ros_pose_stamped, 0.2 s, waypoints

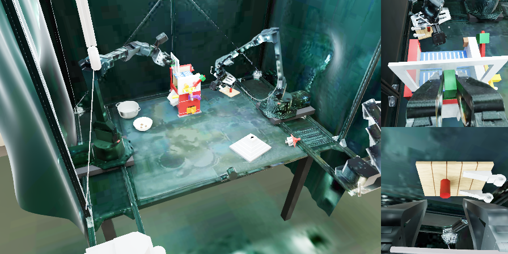R 300 -320 59, 14 -48 -87, 96 30 -1, 44. L 255 63 300, -2 -86 -50, -100 1 4, 12. Camera -1021 484 936, 73 -30 -62, -38 -93 0
right_pose: {position: {x: 0.2999, y: -0.3198, z: 0.0593}, orientation: {x: 0.572, y: 0.778, z: -0.157, w: 0.205}}
right_gripper: {position: 0.0442}
left_pose: {position: {x: 0.2551, y: 0.0635, z: 0.2996}, orientation: {x: 0.618, y: -0.607, z: 0.340, w: 0.365}}
left_gripper: {position: 0.0117}

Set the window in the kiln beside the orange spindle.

right_pose: {position: {x: 0.3000, y: -0.3197, z: 0.0594}, orientation: {x: 0.572, y: 0.778, z: -0.157, w: 0.205}}
right_gripper: {position: 0.0449}
left_pose: {position: {x: 0.2551, y: 0.0635, z: 0.2954}, orientation: {x: 0.619, y: -0.607, z: 0.339, w: 0.366}}
left_gripper: {position: 0.0000}
